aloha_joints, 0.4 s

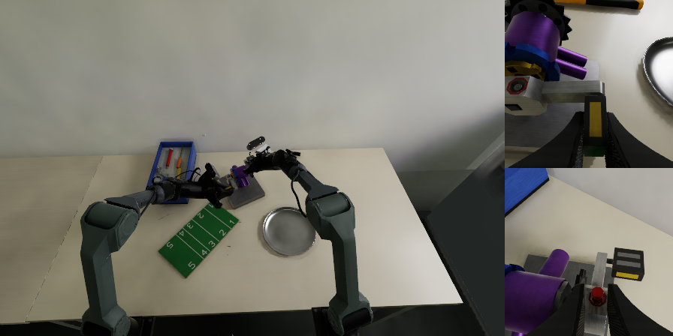R joints 17 127 -98 39 27 -48, 549 -79 144, 58 46 -67, 59 -81 -4, 17. L joints -18 122 -74 -83 39 110, 430 18 118, 31 -76 -57, -90 -43 9, 14. Camera -111 -55 895, 64 -2 -77, -4 -100 0
[-0.306, 2.132, -1.293, -1.451, 0.681, 1.915, 0.14, 0.294, 2.222, -1.709, 0.681, 0.468, -0.843, 0.17]

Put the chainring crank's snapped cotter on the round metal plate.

[-0.306, 2.132, -1.293, -1.451, 0.681, 1.915, 0.00, 0.297, 2.251, -1.727, 0.689, 0.449, -0.837, 0.16]
